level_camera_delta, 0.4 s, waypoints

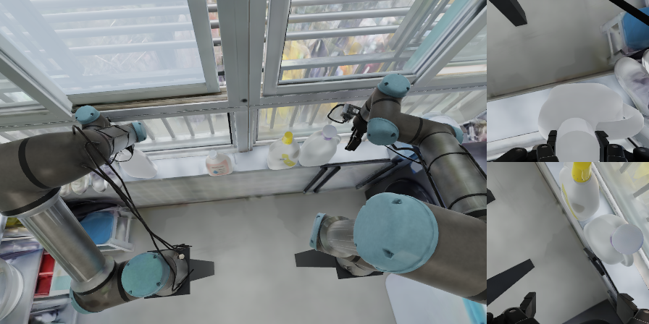R 409 834 455, 0 100 0, 42 0 91, 88. L -583 1037 521, 1 100 3, -99 1 13, 44. Camera 1339, -1 92 40, 100 1 0

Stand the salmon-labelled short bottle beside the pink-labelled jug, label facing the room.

R500500500 L601497436496456500460
